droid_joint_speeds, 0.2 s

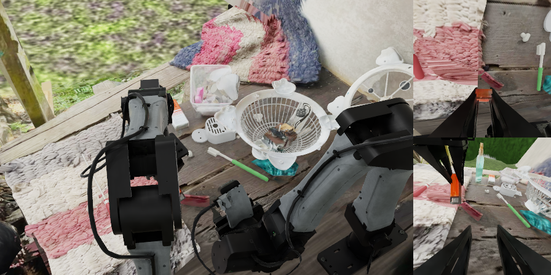R joints 77 93 32 -7 66 56, 208 -14 68, 92 -5 -39, 1 -99 15, 44. L joints -25 110 86 -62 5 -30, 332 57 83, 2 -10 -99, 7 -99 10, 21. Camera -227 280 896, 57 -33 -75, -51 -86 -1

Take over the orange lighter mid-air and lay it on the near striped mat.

[0.34, -0.58, -0.53, -0.14, 0.03, 0.14, 0.55, 0.32, -0.02, -0.12, -0.12, 0.16, -0.08, 1.00]
